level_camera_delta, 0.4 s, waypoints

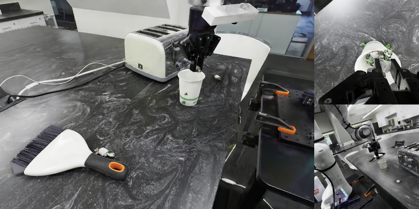R 121 235 518, 1 100 1, -89 1 -45, 21. Camera 385, 0 59 81, 100 0 0

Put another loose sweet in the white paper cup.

R490532527500499500479
